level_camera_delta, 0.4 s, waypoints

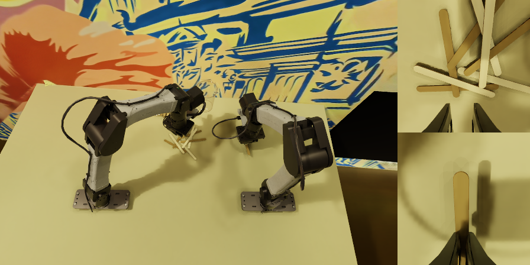R 217 887 432, 0 100 1, 99 0 17, 8. L -60 847 445, -3 100 -1, 85 2 -52, 19. Camera 925, 2 88 47, 100 -2 0

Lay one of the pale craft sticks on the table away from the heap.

R510508500499500500497 L514517495500503500499
